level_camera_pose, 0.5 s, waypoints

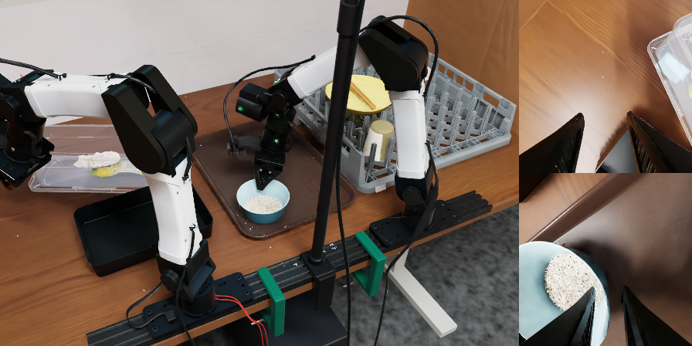R 3 768 879, -26 95 -17, 4 18 98, 27. L -470 624 730, -45 87 20, 41 0 91, 41. Camera 811, 0 64 76, 100 0 0
R501692470474595483504518598027 L383656432455587520541500591041

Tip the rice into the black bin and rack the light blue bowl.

R502693469476595483504519598027
